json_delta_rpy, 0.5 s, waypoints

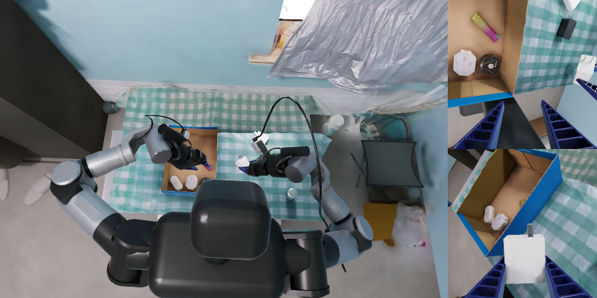R 325 -88 202, 22 68 -70, 60 -66 -45, 46. L 304 83 237, 0 -45 -89, 18 -88 45, 52. Camera 27 -12 1341, 30 1 -95, 3 -100 0

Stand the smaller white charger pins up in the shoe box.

{"right": {"position": {"x": -11.6, "y": 59.9, "z": 45.9}, "rotation": {"roll": 10.2, "pitch": -14.2, "yaw": 11.1}, "grip": 0.00}, "left": {"position": {"x": 8.4, "y": -41.5, "z": 54.4}, "rotation": {"roll": -15.0, "pitch": -5.4, "yaw": -6.4}}}
